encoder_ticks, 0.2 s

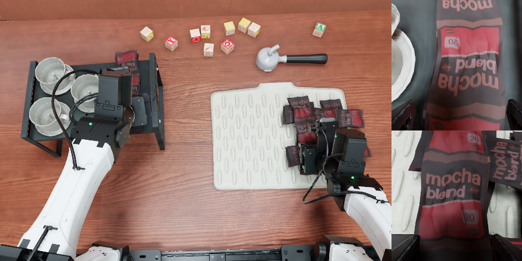R joints -5 70 20 -2 -7 -9, 283 -260 52, 63 6 -78, 9 -100 0, 56. L joints -10 80 59 -32 -11 -11, 369 216 183, 62 8 -78, 9 -100 -2, 73. Camera 25 36 895, 35 2 -94, -3 -100 -3
1991,2846,2277,2027,1964,1942,56,1933,2955,2720,1685,1922,1920,73

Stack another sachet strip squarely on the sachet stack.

1992,2836,2287,2018,1964,1944,16,1930,2949,2728,1677,1918,1918,74
